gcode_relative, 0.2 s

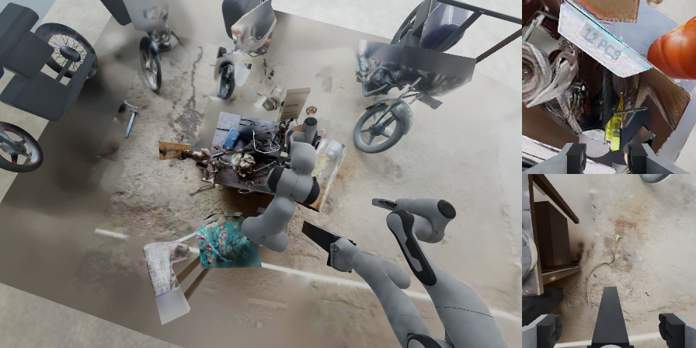R 326 -303 303, -2 0 -100, 0 -100 0, 78. L 658 169 100, -3 -19 -98, 46 -87 16, 32. Camera 165 371 1144, 16 5 -99, 29 -96 0

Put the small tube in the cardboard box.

T2 G91 G1 X-16.4 Y14.2 Z14.3 A1.6 B-2.6 C2.5 S71.1
